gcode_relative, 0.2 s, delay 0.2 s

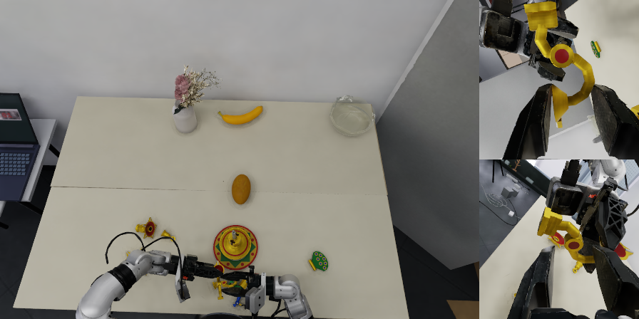R 184 17 163, 2 100 -7, 78 3 62, 30. L 213 35 169, -9 -97 -25, 33 20 -92, 32. Camera 72 -42 1107, 46 3 -89, 3 -100 -2

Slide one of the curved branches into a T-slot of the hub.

T1 G91 G1 X0.5 Y3.8 Z-0.4 A0.0 B0.0 C0.0 S29.3
T2 G91 G1 X0.0 Y0.0 Z0.0 A0.0 B0.0 C0.0 S0.0
